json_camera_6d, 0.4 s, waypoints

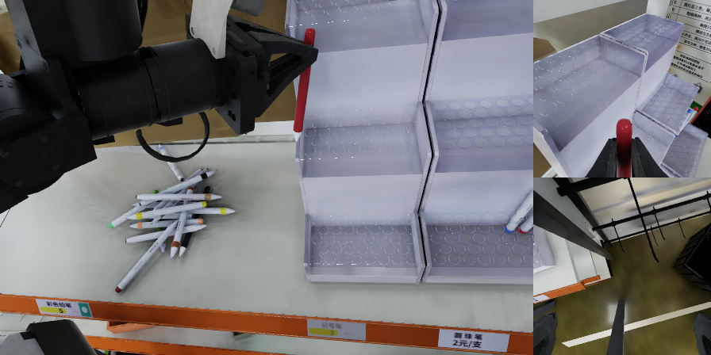R 452 43 178, 31 14 94, 91 24 -34, 90. L 30 -113 367, 86 -31 41, 51 60 -62, 9. Camera 550, -18 -56 -81
{"right": {"position": [0.452, 0.043, 0.178], "rotation": [0.274, -0.960, 0.054, 0.909, 0.241, -0.341], "gripper": 0.090}, "left": {"position": [0.030, -0.113, 0.367], "rotation": [0.056, -0.742, -0.668, 0.509, 0.597, -0.620], "gripper": 0.009}}

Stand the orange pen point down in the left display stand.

{"right": {"position": [0.452, 0.043, 0.178], "rotation": [0.274, -0.960, 0.054, 0.909, 0.241, -0.340], "gripper": 0.090}, "left": {"position": [0.110, -0.116, 0.347], "rotation": [-0.141, -0.579, -0.803, 0.469, 0.676, -0.569], "gripper": 0.000}}
